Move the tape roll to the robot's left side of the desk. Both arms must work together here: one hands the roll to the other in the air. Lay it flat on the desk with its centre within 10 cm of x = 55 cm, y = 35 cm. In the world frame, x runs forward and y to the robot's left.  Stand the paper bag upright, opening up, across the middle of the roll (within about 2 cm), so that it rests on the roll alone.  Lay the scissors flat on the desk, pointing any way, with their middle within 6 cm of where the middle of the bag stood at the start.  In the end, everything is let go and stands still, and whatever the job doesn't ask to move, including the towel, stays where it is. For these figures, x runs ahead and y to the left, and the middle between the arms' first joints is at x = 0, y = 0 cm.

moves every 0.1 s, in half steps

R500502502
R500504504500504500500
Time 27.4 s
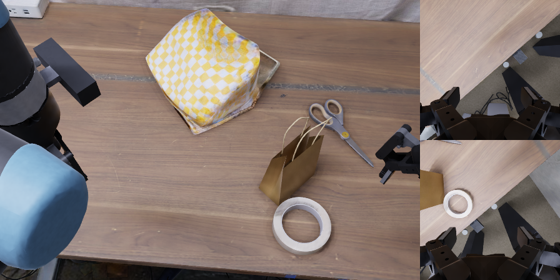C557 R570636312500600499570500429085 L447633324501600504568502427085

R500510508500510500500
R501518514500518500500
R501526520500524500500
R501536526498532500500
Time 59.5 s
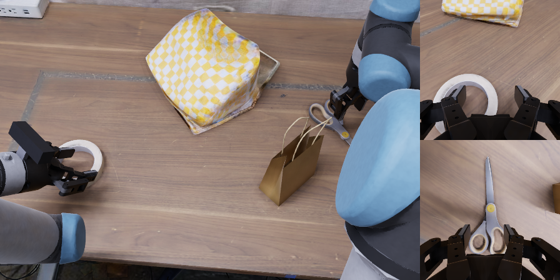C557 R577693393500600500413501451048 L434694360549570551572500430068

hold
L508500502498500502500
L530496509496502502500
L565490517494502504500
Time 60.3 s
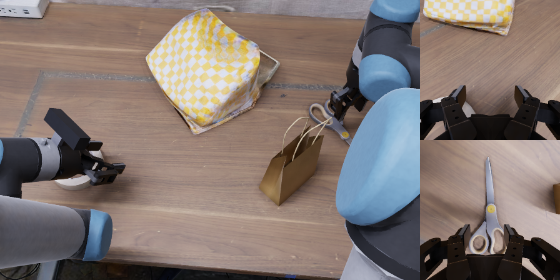C557 R577694393500600500413500451048 L452692364548575546570498429068

L761438506492506510500
L708448499494504508500
L719440482496504506500
L727432462498504504500
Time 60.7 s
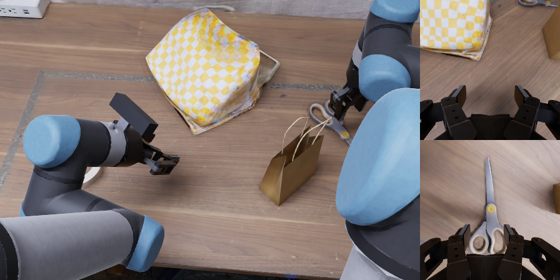C557 R577694393500600500413500451048 L480686364546578542569498427068

L744422443502504504500
L694434449
L691432435
L679430428504502498500
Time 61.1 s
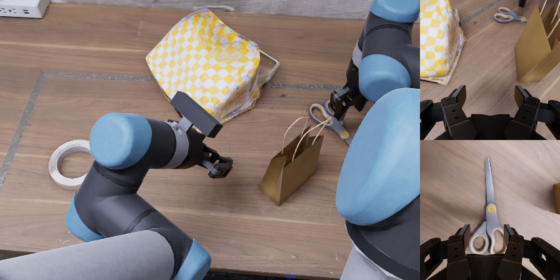C557 R577694393500600500413500451048 L505679358546579542568500426068

L671430420504502496500
L653434423504502496500
L617446437504502496500
L578462457
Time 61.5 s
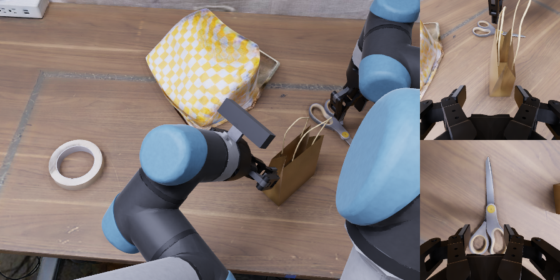C557 R577694393500600500413500451048 L523672349547578542567500426068

L545474474
L523484487
L512488493
L506492498
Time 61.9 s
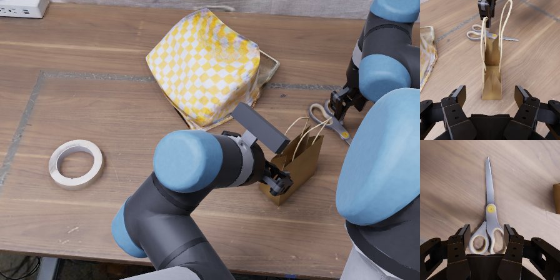C557 R577694393500600500413500451048 L527670347547577542567500426068

L504492500
L502492500
L502492500
L502494500
L502494500
L502494500
L502494500
L502494500
L502494502
L502496502
hold
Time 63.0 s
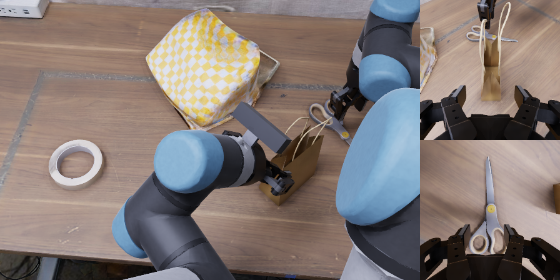C557 R577694393500600500413500451048 L528669346548577543567500426068

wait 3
L504510502
L508520506500502500500
L514532507500504500500
L516538509
L519544511500506500500
